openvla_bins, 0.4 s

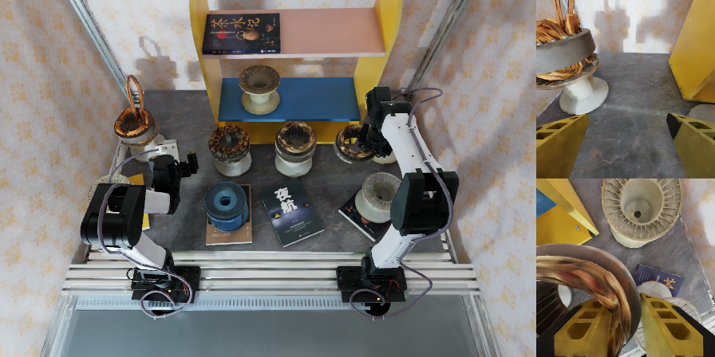R 328 -90 947, 20 26 94, 86 41 -30, 30. L -315 -78 1032, -14 -62 78, 99 -13 7, 93. Camera 949, -1 -48 -87

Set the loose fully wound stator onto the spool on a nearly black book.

152 144 86 125 122 120 0 128 128 128 128 128 128 255
